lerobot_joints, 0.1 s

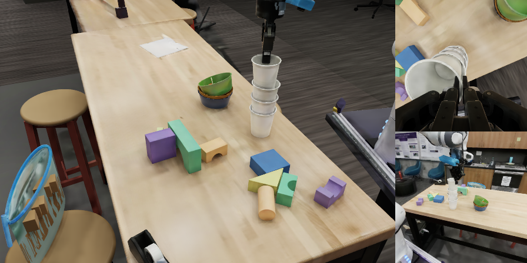R joints 1 -21 -16 -131 1 112 3, 434 -109 232, 1 11 -99, -32 -94 -11, 6. Camera 789 771 653, -14 -80 -59, -98 18 0
{"j1.pos": 0.6, "j2.pos": -21.1, "j3.pos": -16.0, "j4.pos": -131.0, "j5.pos": 0.8, "j6.pos": 111.6, "j7.pos": 3.4, "grip.pos": 7}

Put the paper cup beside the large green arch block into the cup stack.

{"j1.pos": 0.6, "j2.pos": -22.7, "j3.pos": -16.3, "j4.pos": -134.5, "j5.pos": 0.9, "j6.pos": 114.9, "j7.pos": 2.1, "grip.pos": 0}
